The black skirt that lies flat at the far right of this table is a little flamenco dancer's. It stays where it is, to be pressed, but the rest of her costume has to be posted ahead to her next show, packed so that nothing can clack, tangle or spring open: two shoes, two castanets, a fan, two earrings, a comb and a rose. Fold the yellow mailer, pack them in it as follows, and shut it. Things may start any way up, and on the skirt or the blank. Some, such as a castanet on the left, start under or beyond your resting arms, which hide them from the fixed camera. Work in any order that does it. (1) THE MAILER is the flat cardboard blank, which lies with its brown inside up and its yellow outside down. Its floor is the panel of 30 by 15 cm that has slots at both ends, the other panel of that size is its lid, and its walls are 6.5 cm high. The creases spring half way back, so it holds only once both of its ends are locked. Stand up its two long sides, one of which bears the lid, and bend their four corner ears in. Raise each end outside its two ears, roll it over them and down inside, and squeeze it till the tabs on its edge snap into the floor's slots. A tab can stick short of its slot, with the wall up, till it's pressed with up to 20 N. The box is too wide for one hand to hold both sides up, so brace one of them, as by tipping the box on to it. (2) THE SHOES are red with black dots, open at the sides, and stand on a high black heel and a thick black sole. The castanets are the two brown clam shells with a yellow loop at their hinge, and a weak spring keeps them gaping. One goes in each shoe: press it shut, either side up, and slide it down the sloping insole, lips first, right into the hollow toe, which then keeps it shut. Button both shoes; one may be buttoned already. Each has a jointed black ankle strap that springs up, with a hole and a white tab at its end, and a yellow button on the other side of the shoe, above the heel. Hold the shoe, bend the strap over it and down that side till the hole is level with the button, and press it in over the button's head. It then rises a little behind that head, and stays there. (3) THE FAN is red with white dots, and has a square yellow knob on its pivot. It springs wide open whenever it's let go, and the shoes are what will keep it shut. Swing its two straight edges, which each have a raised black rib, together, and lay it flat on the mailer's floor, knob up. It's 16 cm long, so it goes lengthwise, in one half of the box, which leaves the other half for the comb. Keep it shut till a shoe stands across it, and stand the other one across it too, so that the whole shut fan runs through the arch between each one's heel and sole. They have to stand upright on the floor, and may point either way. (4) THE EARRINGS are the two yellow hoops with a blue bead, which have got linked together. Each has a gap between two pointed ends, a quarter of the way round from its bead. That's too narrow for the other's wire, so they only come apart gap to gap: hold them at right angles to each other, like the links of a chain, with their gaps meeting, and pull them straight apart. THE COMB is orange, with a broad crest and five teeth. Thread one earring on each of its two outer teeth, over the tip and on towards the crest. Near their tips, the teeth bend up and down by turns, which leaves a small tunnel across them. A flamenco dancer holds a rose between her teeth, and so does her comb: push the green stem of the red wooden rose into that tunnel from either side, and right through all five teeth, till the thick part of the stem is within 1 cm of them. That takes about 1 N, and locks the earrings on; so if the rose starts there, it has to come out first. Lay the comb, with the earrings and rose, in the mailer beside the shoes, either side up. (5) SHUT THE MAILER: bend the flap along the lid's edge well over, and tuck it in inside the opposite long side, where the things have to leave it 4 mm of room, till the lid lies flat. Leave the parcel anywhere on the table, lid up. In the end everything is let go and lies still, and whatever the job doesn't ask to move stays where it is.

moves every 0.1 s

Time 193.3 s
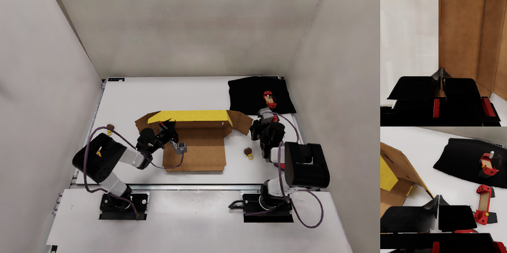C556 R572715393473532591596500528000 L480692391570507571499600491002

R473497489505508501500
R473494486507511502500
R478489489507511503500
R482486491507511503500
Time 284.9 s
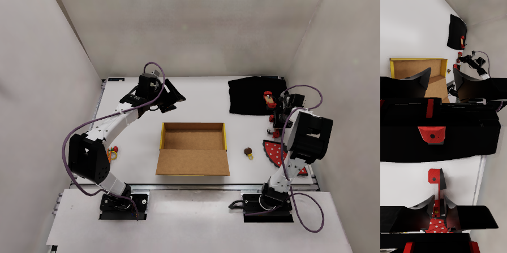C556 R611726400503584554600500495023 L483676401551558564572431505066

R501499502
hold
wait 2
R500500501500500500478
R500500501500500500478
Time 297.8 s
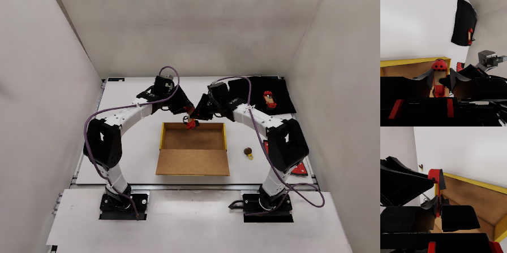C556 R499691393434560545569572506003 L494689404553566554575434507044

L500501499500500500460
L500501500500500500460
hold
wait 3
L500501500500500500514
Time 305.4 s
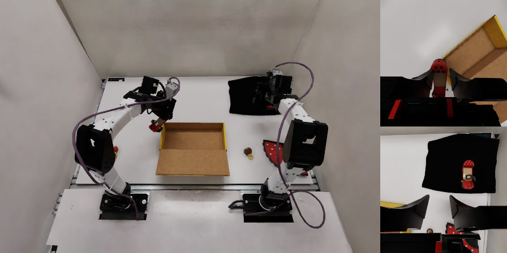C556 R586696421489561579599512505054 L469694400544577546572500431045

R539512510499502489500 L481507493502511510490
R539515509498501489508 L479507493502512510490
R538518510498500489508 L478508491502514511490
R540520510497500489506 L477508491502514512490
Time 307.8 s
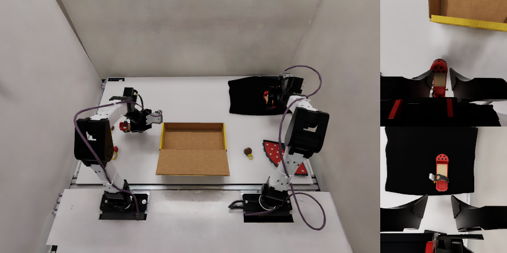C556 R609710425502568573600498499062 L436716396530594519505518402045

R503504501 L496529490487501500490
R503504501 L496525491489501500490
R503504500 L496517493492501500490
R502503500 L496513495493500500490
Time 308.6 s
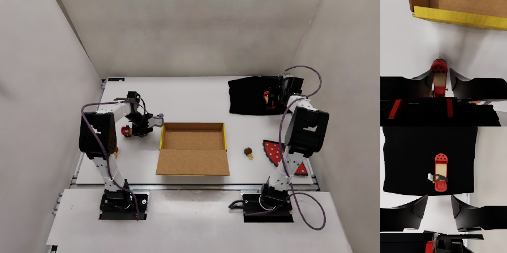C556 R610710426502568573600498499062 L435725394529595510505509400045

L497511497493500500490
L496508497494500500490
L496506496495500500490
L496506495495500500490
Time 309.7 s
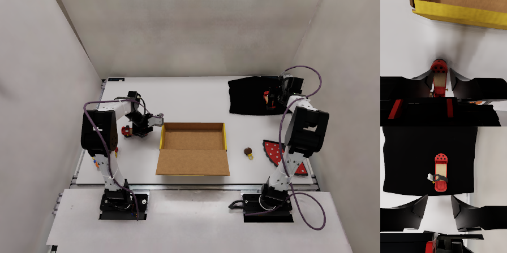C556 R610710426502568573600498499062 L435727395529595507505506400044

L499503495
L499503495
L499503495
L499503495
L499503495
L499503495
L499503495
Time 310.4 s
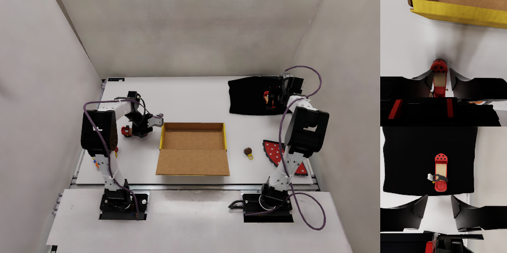C556 R610710426502568573600498499062 L435727395529595507504506400044

L500503496
L500503496
L500503496
L500502496
L500502496
L500502497
L500502496
L500502497
L500502497
L500502497
L500502497
L500503497
L500504498
L500504499
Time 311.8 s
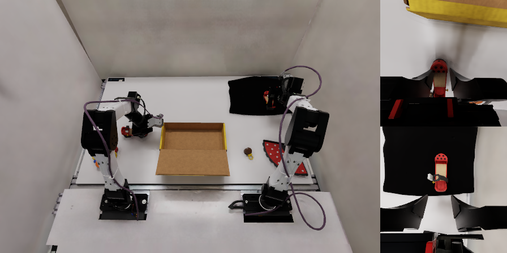C556 R610710426502568573600498499062 L435727394529596506503505400044

L500503499
hold
hold
hold
L500500500499499500521
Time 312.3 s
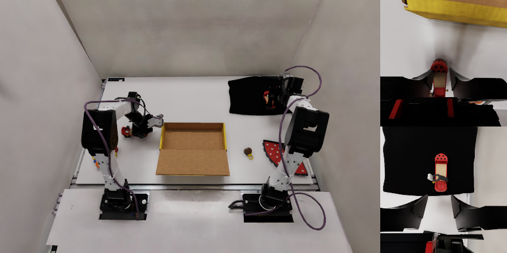C556 R610710426502568573600498499062 L435728394529596505503504400044

L500500500499499500521
L500500500499499500520
L501498501
L501496503
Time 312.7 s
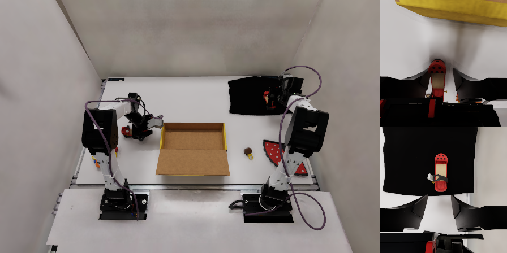C556 R610710426502568573600498499062 L434729393529596503504502400063

L501496503
L502496504
L502481503507500499500
L501465503512500499500
L501464503512500499500
R502509503499500501500 L501453502515500499500
R503518506497500501500 L501453499515500499500
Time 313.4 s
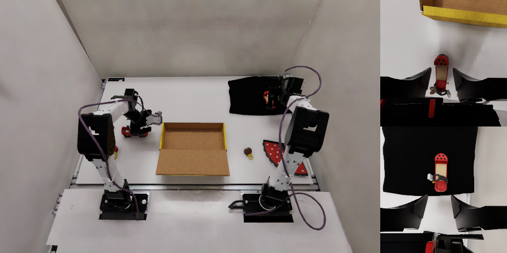C556 R610712426502569573600498499062 L434719395530595514504513401063

R503517507497500501500 L500465495511500499500
R503514508 L493464495512497499500
R503506510500500500500 L486464498513495500500
R503503513501500500500 L481462498513493500500
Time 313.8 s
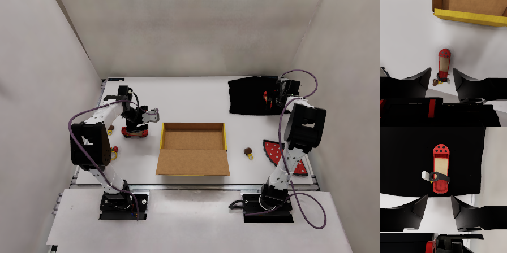C556 R610719426501572569600500499062 L433710395530593523506522403063

R503507515500499500500 L478466501515488498500
R502513515499499501500 L476473502515484497500
R501508511 L478483503515480494500
R501502508 L482488508516477492500
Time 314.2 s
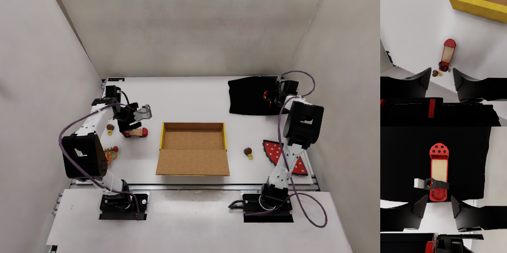C556 R611725429500574567600501499062 L424702393527588538523532408063

R500494505 L485488512517476491500
R500491506 L485486515519476490500
R500491505 L483484517520476489500
R500491505 L481483517521475489500
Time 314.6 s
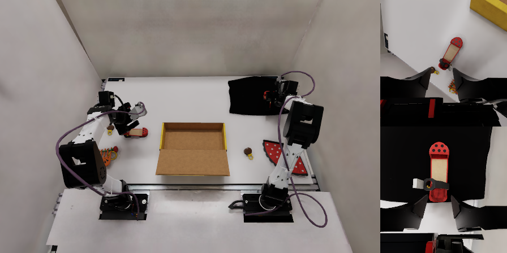C556 R611725429500574567600501499062 L418703393524582552546537420063

R500491505 L481483518521476488500
R500491505 L481482519521476488500
R500491505 L480482519521477488500
R500492505 L479481519521477488500
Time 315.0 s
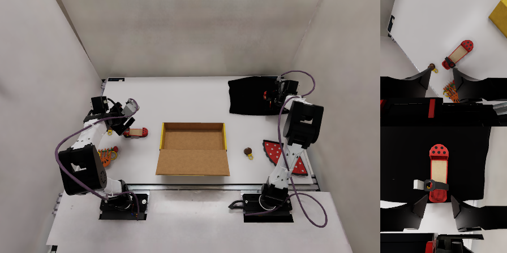C556 R611724430501574567600500499062 L412703395519573565568539437063

R500494503 L479480518522478488500
R500494503 L479478518522478488500
R500495502 L479478517522479487500
R499495503 L479476517522480487500
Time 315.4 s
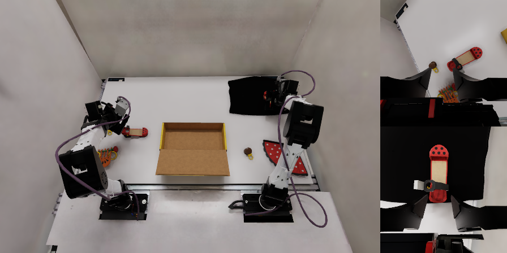C556 R611724430501574568600500499062 L406703396512564576584534458063

R500495503 L479477516522480487495
R500495503 L480478516522481487495
R500495502 L482480515522482487500
R500495502 L482481515521483487500
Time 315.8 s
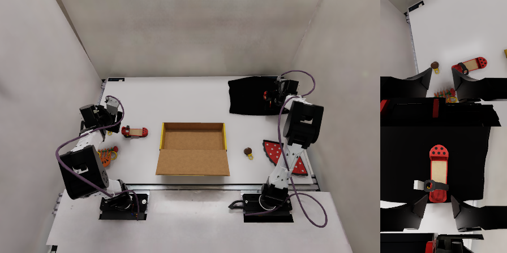C556 R611724430501574568600500499062 L400703397505554584594525478059

R500495502 L481485514519484488500
R500495502 L479490514517485488500
R500495502 L478505512509488491500
R500495502 L480514511504490493500
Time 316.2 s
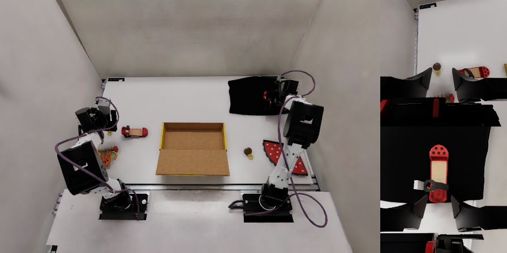C556 R611724430501574568600500499062 L395705399499548587599515493059

R500495502 L483515510501493496500
R500495502 L487510510501495498500
R499496501 L487502511503496500500
R499497500 L487496513504497502500
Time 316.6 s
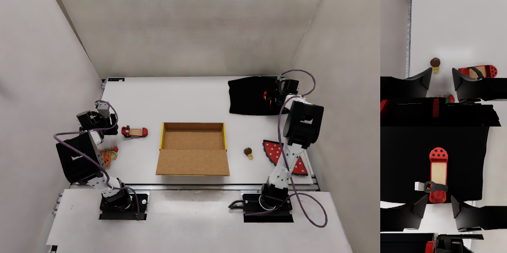C556 R611723431501573568600500499062 L393716398499557582600506496059

R499498500 L487492514505497502500
L488490514506498503500
L489490513505498503500
L490491512505498503500
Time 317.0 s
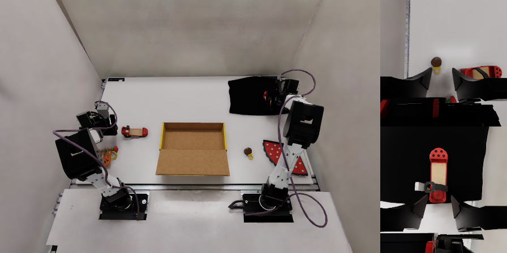C556 R611723431501573568600500499062 L391719398499559581600505498059

L490491512505498503500
L491493511505498502500
L491491511505498503500
L492488512506498503500
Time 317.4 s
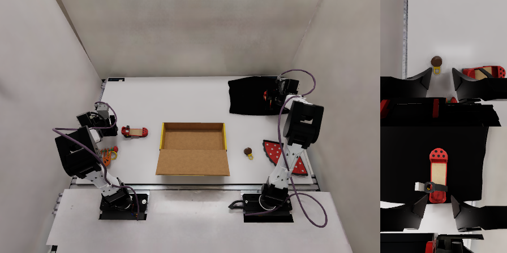C556 R611723431501573568600500499062 L390722398499561579600503498059

L492484513507499504500
L492483513507499504500
L492483512507499504500
L493484512507499504500
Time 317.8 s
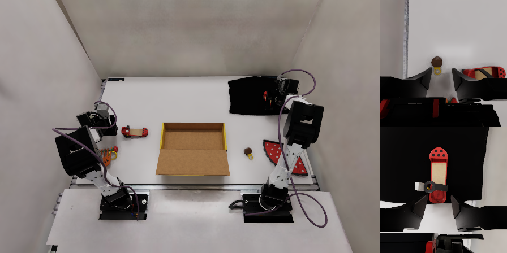C556 R611723431501573568600500499062 L390722398499561579600503498059

L493485511507499504500
L494485511507499504500
L494485511507499504500
L494485511507499503500
L494485511507499504500
L494485511507499504500
L493485511507499504500
L494485511506499504500
L494485511507499504500
L494485511507499504500
L493490512505498503500
R500498502 L492496512504498502500
R500498502501500499486 L491500512503498501500
R500498502501500499486 L491501512503498501500
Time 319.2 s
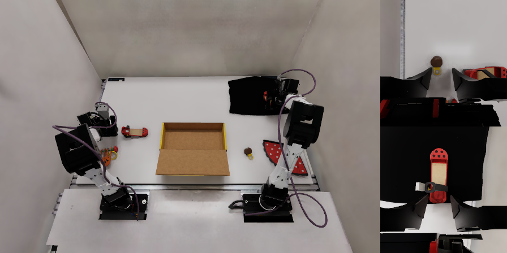C556 R611723431500573568600500499058 L390724398500563578600502498059

R501500502500500500490 L491497513504498502500
L492491513505498503500
L493490513506498503500
L493491513505498503500
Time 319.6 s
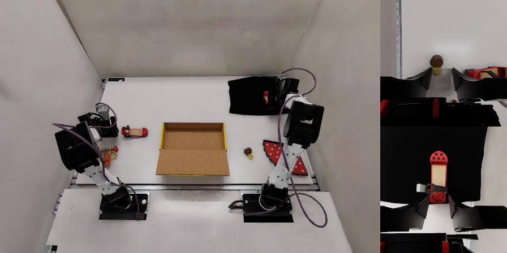C556 R611722432501572569600500499048 L390728398501565576600500499059

R499504499 L493494513505498503500
R499504499 L492495514504499503500
R499504499 L492492514505499503500
R500504499 L493491512505499503500
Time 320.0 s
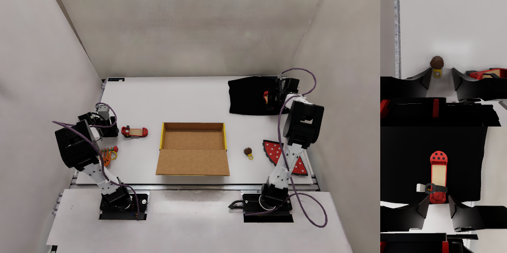C556 R611722432501573569600500499048 L389729399501566575600499499059

R500504499 L495491510505499503500
R500504499 L495491509505499503500
R500504499 L495491509505499503500
R500504499 L495491509505499503500
R500504499 L495491509505499503500
R500504499 L495491509505499503500
R499504499 L495491509505499503500
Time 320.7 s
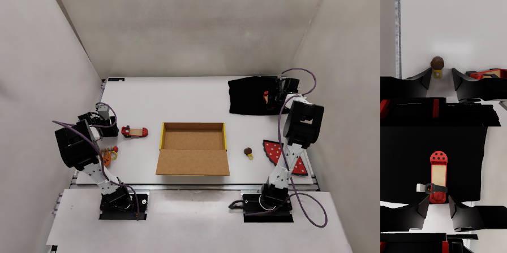C556 R611722432501573569600500499048 L389729400501566575600499499059

R499504499 L495492508504499503500
R499504499 L496493506504499503500
R500504499 L497495504502499502500
R500504499 L498496503
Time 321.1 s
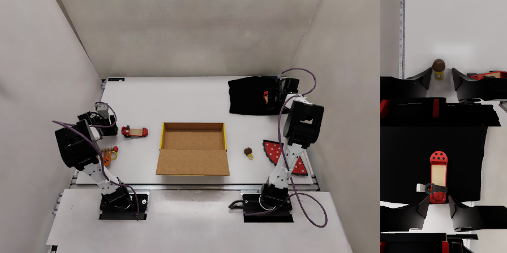C556 R611722432501573569600500499048 L388728401500563578600501500059

R500503499 L499498501
R500504499 L499498501
R500503499 L499498501
R500503499 L499498501
R500503499 L499498501
R500503499 L499498501
R500503499 L499498501
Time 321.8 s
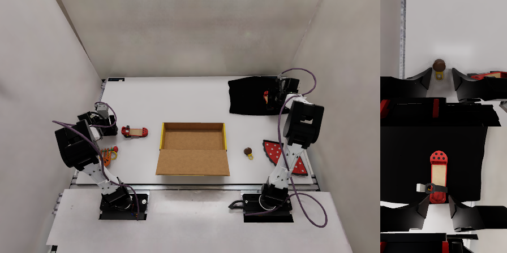C556 R611722431501573569600500499048 L388728401499563578600501500059

R500503499 L499498501
R499503499 L499498501
R499503499 L499498501
R499503499 L500498501
R500503499 L500498501
R500504499 L500498501
R500505499 L499497501
R500504499499500500491 L499497501501500500491
R500504499499500500491 L499497501501500500491
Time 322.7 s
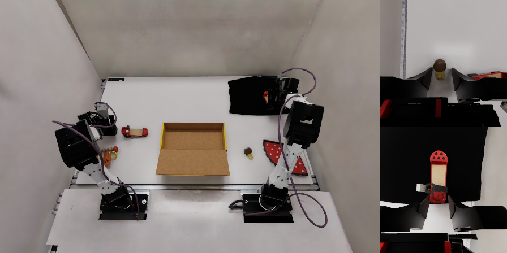C556 R611722431500573569600500499043 L388728401498563578600502501054

R500504499499500500482 L500497502501500500482
R500505499499500500482 L500497502501500500482
R500504499499500500482 L500497502501500500482
R500504499499500500491 L500497502501500500482
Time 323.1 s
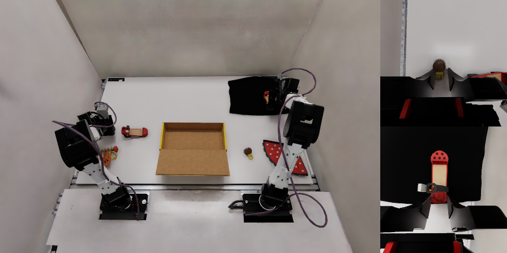C556 R611722431500573569600500499038 L388728401498563578600501501034

R500504499500500500491 L500497502501500500482
R501504499499501500491 L500497502501500501482
R500504499 L499497501501500501491
R500504499 L499497501501500501491
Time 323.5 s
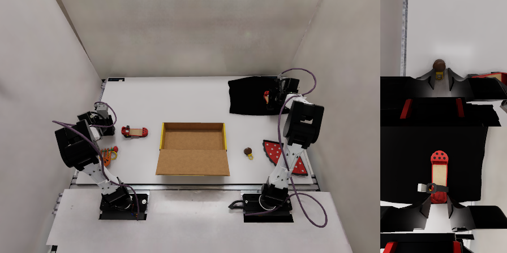C556 R611722431500573569600500499038 L387727401498563578600502501034

R501504499 L500498501501501500491
R501504499 L500498501
R501504499 L500498501
R501504499 L501498501
R501504499 L501498502
R501504499 L502498502
R501504499 L501498501
R501504499 L501498502
R501504499 L501498501
R500504499 L502498501
R500503499 L502498502
R499503499 L502498502
R500503499 L501498501
R500490496502500499490 L506475500506502503490
R500476492505500498490 L512452499512503506490
R498470488505499498490 L517439497515504508490
R495465485505498498490 L520439494515504508490
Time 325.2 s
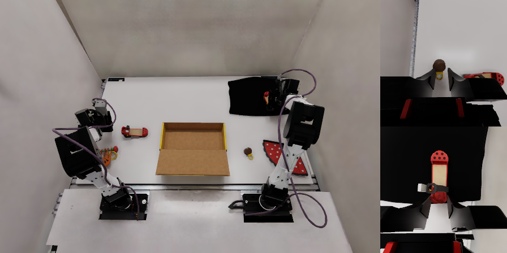C556 R610721429500573569600500499038 L389713402495552585600508500034

R495461488506498497490 L520455492512504506490
R493461489505491494490 L522476489505506505490
R492465489503484492490 L524488488500507506490
R489471486500477491490 L524495489495510509490
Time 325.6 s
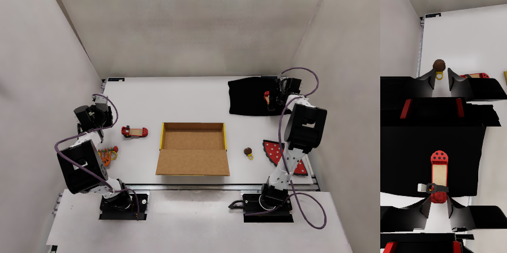C556 R609717426499573568600496506038 L394700402497542591599516496034

R485477483498473491490 L522502488490510511490
R482477482499471492490 L517507487487510513490
R481474483500470492490 L514507489486510515490
R481471485502470494490 L512501491487512516490
